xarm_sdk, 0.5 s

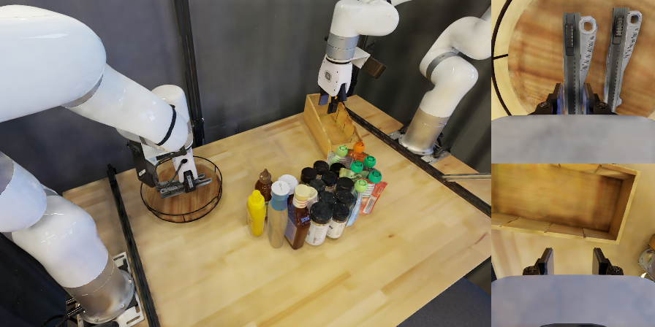R 178 -232 172, 0 0 -100, -99 14 0, 43. L 171 268 70, 1 -2 -100, 99 -11 2, 22. Camera -389 396 690, 62 -35 -70, -49 -87 0
right.set_servo_cartesian([177.8, -232.1, 171.8, -179.8, 0.2, -98.1])
right.set_gripper_position(413)
left.set_servo_cartesian([171.3, 268.4, 70.5, 179.1, 1.3, 83.5])
left.set_gripper_position(213)

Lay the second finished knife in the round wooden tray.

right.set_servo_cartesian([177.7, -232.0, 171.8, -179.8, 0.3, -98.1])
right.set_gripper_position(417)
left.set_servo_cartesian([166.0, 274.9, 44.4, 180.0, 0.0, 83.3])
left.set_gripper_position(0)
